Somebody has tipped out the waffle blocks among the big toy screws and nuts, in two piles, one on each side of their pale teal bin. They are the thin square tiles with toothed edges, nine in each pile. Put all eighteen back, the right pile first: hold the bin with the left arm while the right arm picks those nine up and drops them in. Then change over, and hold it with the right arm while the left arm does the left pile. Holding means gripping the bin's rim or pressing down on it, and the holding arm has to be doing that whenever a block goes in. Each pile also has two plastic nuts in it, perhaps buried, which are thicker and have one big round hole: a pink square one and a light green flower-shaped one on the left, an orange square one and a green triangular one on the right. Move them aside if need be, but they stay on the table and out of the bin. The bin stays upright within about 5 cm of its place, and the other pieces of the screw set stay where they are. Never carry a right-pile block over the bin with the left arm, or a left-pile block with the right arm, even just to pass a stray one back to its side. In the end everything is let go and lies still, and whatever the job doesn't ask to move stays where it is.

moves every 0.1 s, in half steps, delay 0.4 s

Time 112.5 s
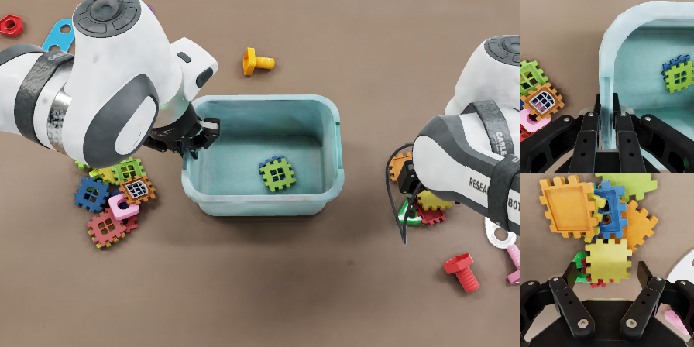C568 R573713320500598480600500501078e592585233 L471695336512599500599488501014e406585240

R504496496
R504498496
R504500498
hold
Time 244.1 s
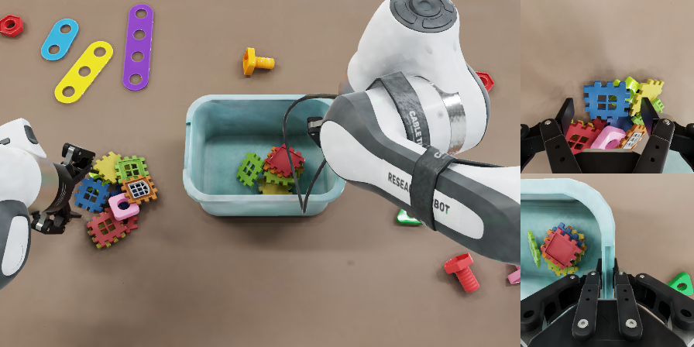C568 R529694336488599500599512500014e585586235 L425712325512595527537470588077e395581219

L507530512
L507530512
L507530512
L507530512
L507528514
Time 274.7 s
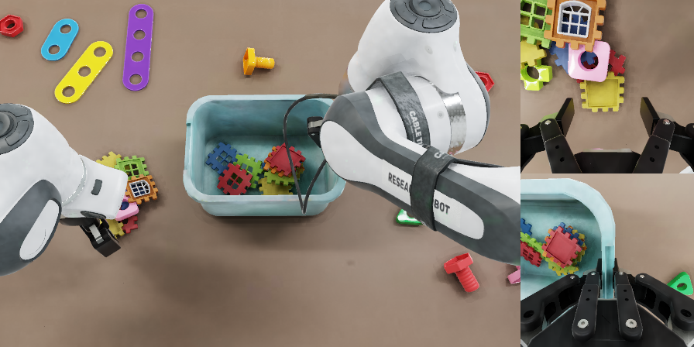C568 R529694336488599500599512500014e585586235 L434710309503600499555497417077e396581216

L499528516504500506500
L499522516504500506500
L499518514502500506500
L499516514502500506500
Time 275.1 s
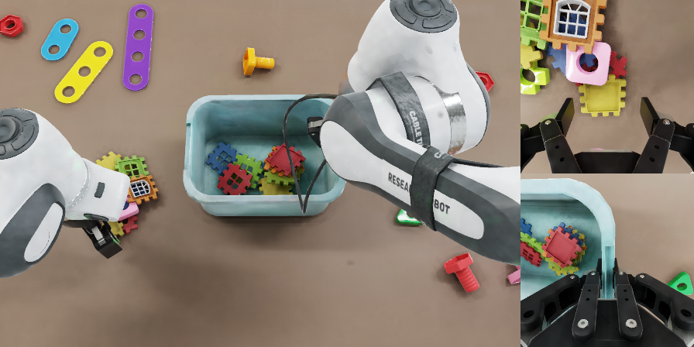C568 R529694336488599500599512500014e585586235 L434713309503600499555497417077e396581218

L499516514502500506500
L501516512502500506500
L503512510
L504506508
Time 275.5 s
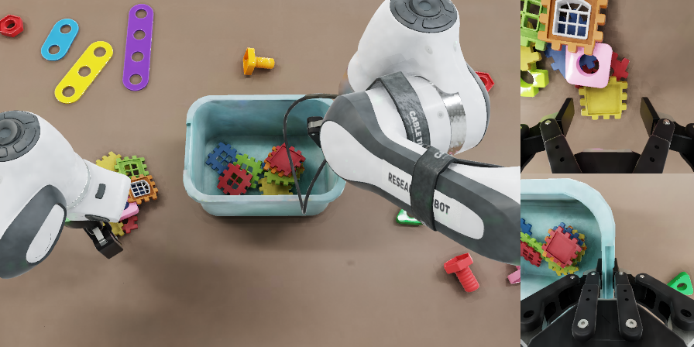C568 R529694336488599500599512500014e585586235 L434714309502600499555498417077e397581219

L504500506
L504496504
L504494502
L502496498
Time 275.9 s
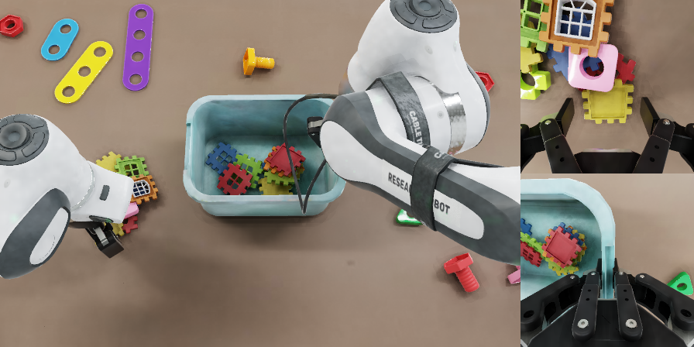C568 R529694336488599500599512500014e585586235 L433716310500600500556500417077e397581221

L502498496
L500498496
L500498496
L500498496
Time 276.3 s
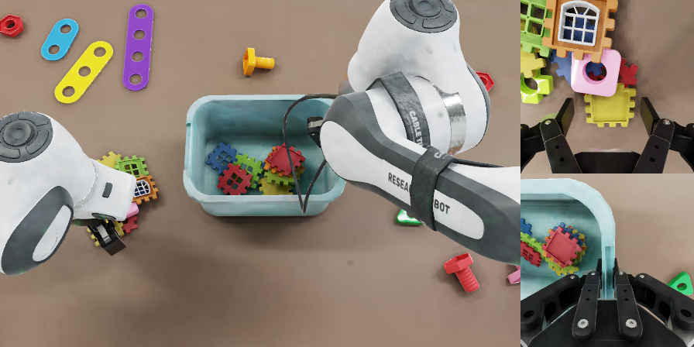C568 R529694336488599500599512500014e585586235 L433716311500600500556500417077e398581223

L500498496
L500498496
L500498496
L500498496
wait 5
L498498500500500500480
L498498500500500500480
L498498500500500500460
L498498500500500500476
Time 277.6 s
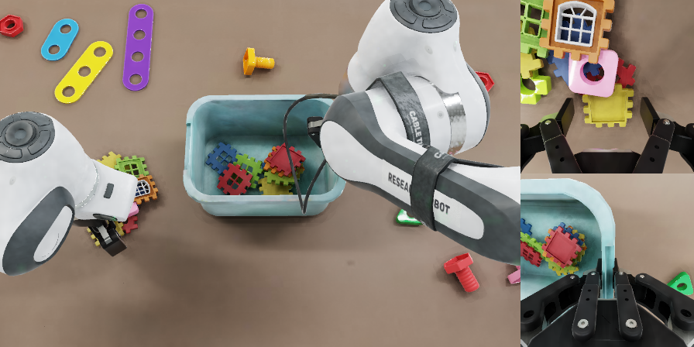C568 R529694336488599500599512500014e585586235 L434716311500600500555500417077e398581222

L498498500500500500479
L498498500500500500486
L494488492500500500486
L487480487500500500486
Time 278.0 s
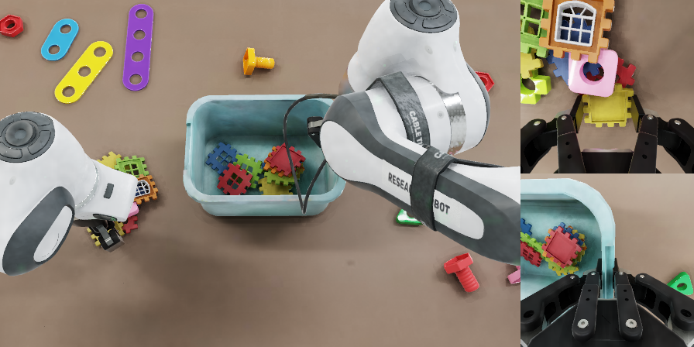C568 R529694336488599500599512500014e585586235 L434716311500600500555500417053e398581222

L485442483
L481408479502500496490
L487380487504502494490
L492364495503502490490
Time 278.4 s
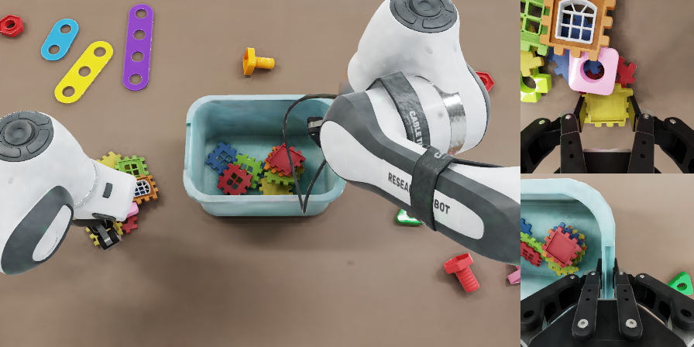C568 R529694336488599500599512500014e585586235 L433716311499600499556500417050e397581221

L500362500503504486490
L506366504501504484490
L512374507499504482490
L519378509499504482490
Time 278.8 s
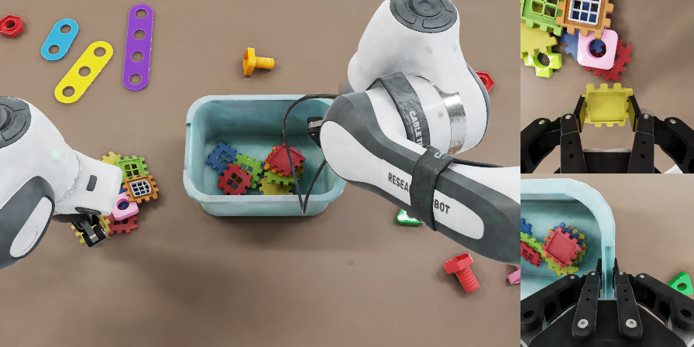C568 R529694336488599500599512500014e585586235 L430703309499600499557500418050e394581212

L522418507499504484490
L524456504497506486490
L524490500497506488490
L524506498495506490490
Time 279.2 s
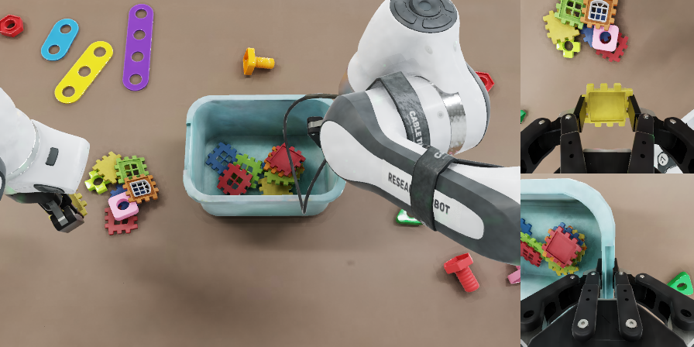C568 R529694336488599500599512500014e585586235 L428682310502600501557500418050e389583200

L524510498495504490490
L524510498495504490490
L518510501498504492490
L512510503
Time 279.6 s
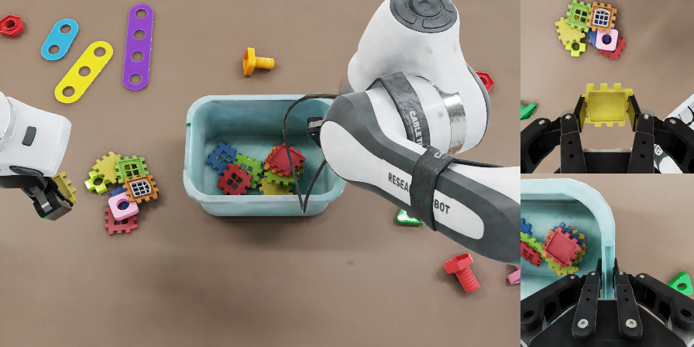C568 R529694336488599500599512500014e585586235 L428673311504600502557499418050e388584197

L506508506
L502506506
L502504508
L501500508
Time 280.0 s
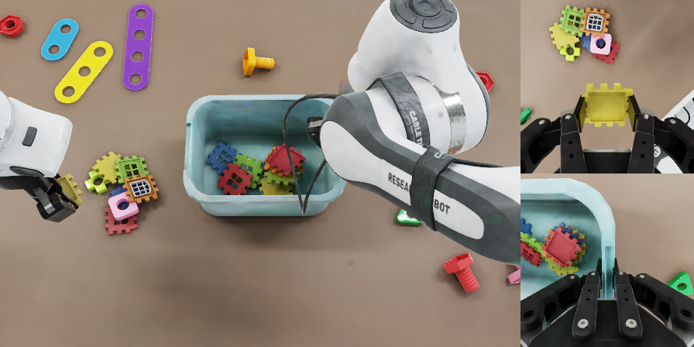C568 R529694336488599500599512500014e585586235 L430673310508600500556496417050e388584197

L500498506
hold
hold
hold
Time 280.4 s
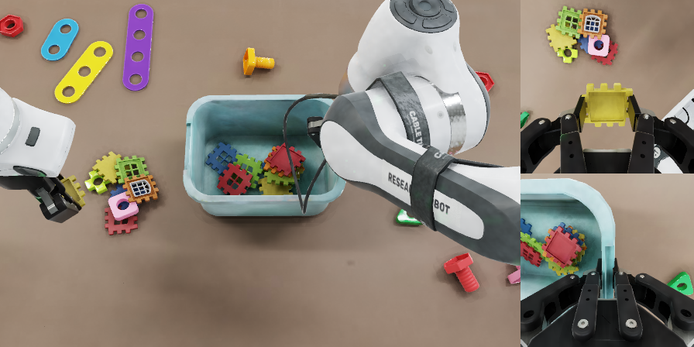C568 R529694336488599500599512500014e585586235 L431674310508600499555495417050e388583198

hold
L525500510
L551502521500498502490
L576506531498496504490
L592508536498494506490
L599512542496494506490
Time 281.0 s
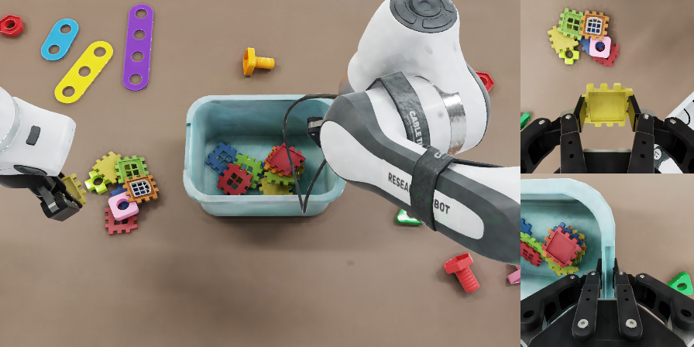C568 R529694336488599500599512500014e585586235 L431674311509600500555495417050e389583199

L599512544496492506490
L595512544496492506490
L591510544496492506490
L589508545498492506490
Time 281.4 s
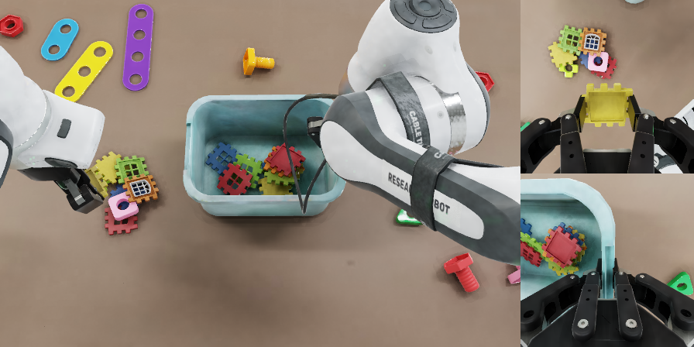C568 R529694336488599500599512500014e585586235 L440674314508600501555497417050e391582204

L587508545499494508490
L585508547501494508490
L583508547501494510490
L581508549503494512490
